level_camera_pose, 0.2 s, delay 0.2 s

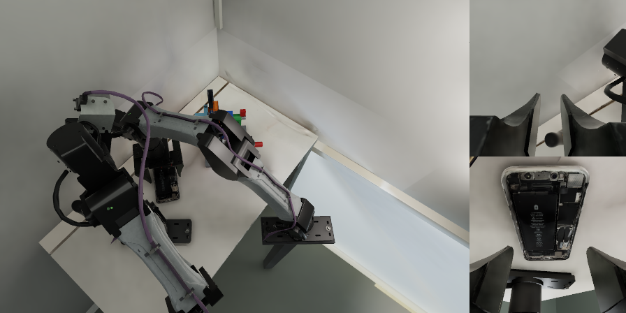R -210 796 355, 3 100 -1, 97 -2 23, 86. L -332 530 315, -55 30 78, 79 51 35, 23. Camera 837, 1 88 47, 100 -1 0
R447699339503600499597498523086 L417632329445530578579551535023

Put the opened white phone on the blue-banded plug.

R446703339500600501597500523087 L417632329446530578579551535024
